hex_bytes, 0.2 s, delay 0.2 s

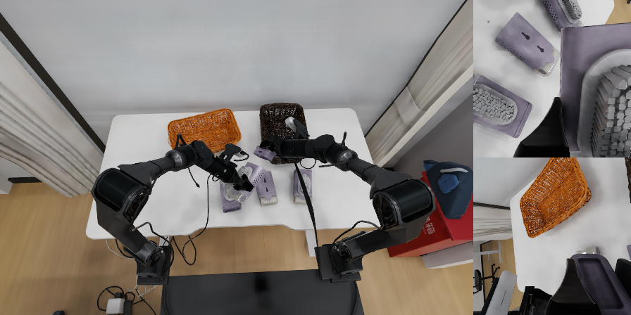R 115 764 478, -65 64 41, 67 73 -9, 43. L 31 806 365, 67 74 -9, 53 -56 -64, 71. Camera 1014, 1 87 50, 100 -1 0

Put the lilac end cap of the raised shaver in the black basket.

8618388297997E47CDFFF80F7FE7FF80B80B7EFB30
